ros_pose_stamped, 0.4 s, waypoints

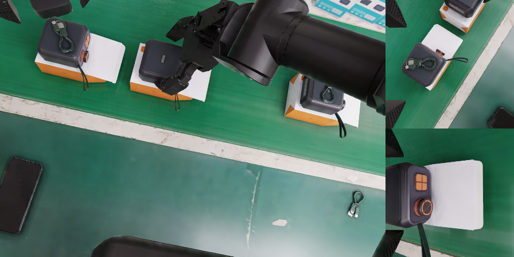R 475 55 88, 1 49 -87, -100 2 0, 108. L 468 266 211, 0 0 -100, -52 85 0, 108. Camera 159 35 845, 23 -10 -97, 19 -97 15
right_pose: {position: {x: 0.4750, y: 0.0547, z: 0.0880}, orientation: {x: -0.676, y: 0.691, z: 0.179, w: 0.183}}
right_gripper: {position: 0.1076}
left_pose: {position: {x: 0.4680, y: 0.2661, z: 0.2107}, orientation: {x: 0.271, y: -0.962, z: -0.001, w: 0.000}}
left_gripper: {position: 0.1078}

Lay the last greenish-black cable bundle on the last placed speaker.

right_pose: {position: {x: 0.4647, y: 0.0015, z: 0.1652}, orientation: {x: -0.648, y: 0.723, z: 0.161, w: 0.179}}
right_gripper: {position: 0.0464}
left_pose: {position: {x: 0.4680, y: 0.2660, z: 0.2116}, orientation: {x: 0.274, y: -0.962, z: 0.001, w: -0.001}}
left_gripper: {position: 0.1075}
